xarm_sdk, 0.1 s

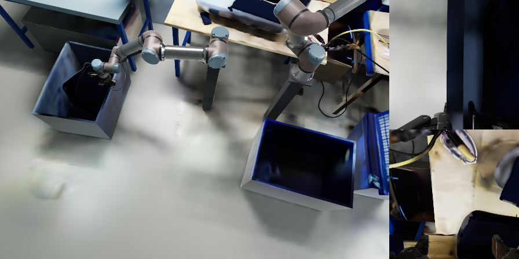R 373 -369 1140, 47 0 -88, 2 100 1, 87. L -234 1116 383, 9 -2 -100, -4 100 -3, 26. Camera -1162 218 2044, 39 7 -92, 24 -97 3
right.set_servo_cartesian([372.6, -369.3, 1140.2, 179.5, 27.9, 178.8])
right.set_gripper_position(844)
left.set_servo_cartesian([-234.2, 1115.7, 383.2, -178.5, 5.2, -177.5])
left.set_gripper_position(255)

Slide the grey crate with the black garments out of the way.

right.set_gripper_position(850)
left.set_servo_cartesian([-233.5, 1114.5, 379.0, -178.4, 5.2, -177.5])
left.set_gripper_position(349)
